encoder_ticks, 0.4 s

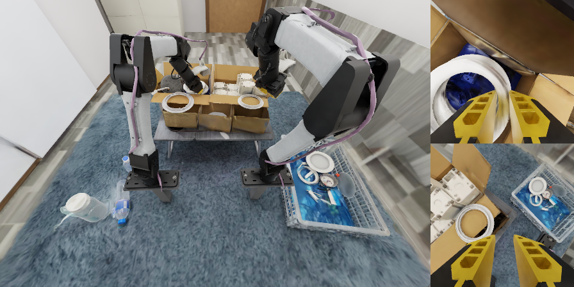R joints 17 75 81 -87 26 67, 235 -234 487, 26 -38 -89, -79 -61 3, 28. L joints -15 117 102 -59 25 44, 422 50 381, 14 -47 -87, -89 -44 10, 17. Camera -248 -3 799, 61 -3 -79, -3 -100 2
2240,2902,2975,1056,2344,2806,28,1881,3376,3207,1380,2332,2550,17

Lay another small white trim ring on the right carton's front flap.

2240,2902,2975,1056,2344,2806,28,1881,3374,3209,1385,2333,2550,10
